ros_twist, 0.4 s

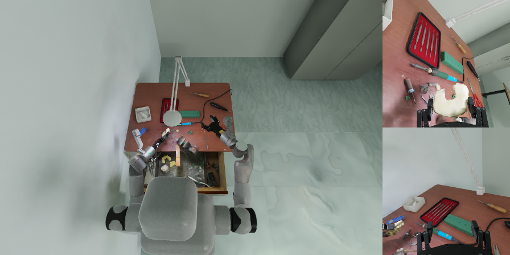R 514 -132 206, 75 64 -13, 62 -76 -17, 70. L 459 128 98, 80 -46 -37, 2 -61 79, 63. Camera 25 -49 1140, 43 1 -90, 1 -100 -1

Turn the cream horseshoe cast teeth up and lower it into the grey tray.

right_twist: {linear: {x: -0.077, y: 0.169, z: -0.055}, angular: {x: 0.57, y: -0.06, z: 0.69}}
right_gripper: {position: 0.070}
left_twist: {linear: {x: 0.012, y: -0.072, z: 0.077}, angular: {x: -1.05, y: 0.17, z: -0.04}}
left_gripper: {position: 0.023}
